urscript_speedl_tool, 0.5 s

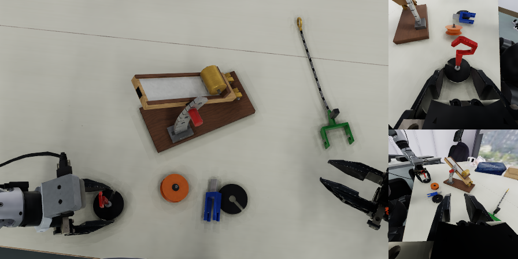R 191 570 149, -85 17 49, 50 0 87, 24. L -141 670 124, 80 59 15, 19 1 -98, 49. Camera 681, 0 94 35, 100 0 0

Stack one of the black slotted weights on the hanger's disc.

speedl(in_tool([0.000, 0.000, 0.000, 0.00, 0.00, 0.00]), a=5) # right
rq_move(174) # right
speedl(in_tool([0.000, 0.002, 0.001, 0.00, 0.01, -0.03]), a=5) # left
rq_move(133) # left
